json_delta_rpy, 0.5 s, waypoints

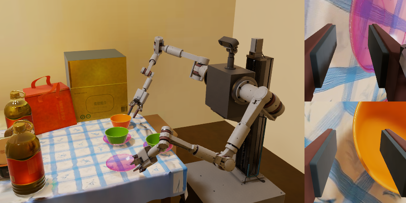R 599 -337 108, 53 15 -83, 61 -75 26, 39. L 745 246 70, 24 -67 -70, 23 -67 71, 29. Base. Camera 1088 1511 905, -31 -89 -34, -94 33 0

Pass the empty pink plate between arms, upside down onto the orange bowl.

{"right": {"position": {"x": 0.0, "y": 0.0, "z": -0.2}, "grip": 0.52}, "left": {"position": {"x": 10.1, "y": -28.6, "z": -24.2}, "rotation": {"roll": 0.0, "pitch": 0.1, "yaw": 0.0}}}
